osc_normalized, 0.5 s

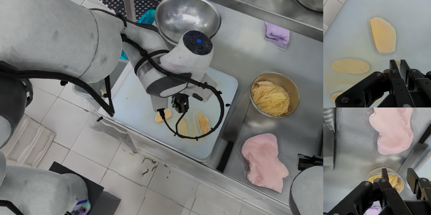R 375 -279 244, 33 13 -94, -34 94 1, 34. L 425 107 83, -7 7 -99, 79 62 -1, 11. Camera 127 11 876, 31 15 -94, 44 -90 0

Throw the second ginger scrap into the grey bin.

[0.000, 0.000, 0.000, 0.000, 0.000, 0.000, 0.22, -0.004, 0.419, 0.046, 0.151, 0.096, -0.318, 1.00]
